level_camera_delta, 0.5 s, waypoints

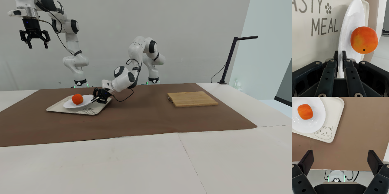R -679 56 903, 0 100 -1, -99 0 -15, 88. L -378 405 867, -84 53 13, -53 -85 9, 9. Camera 453, 0 40 92, 100 1 0

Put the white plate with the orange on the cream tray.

L499520503500501492491
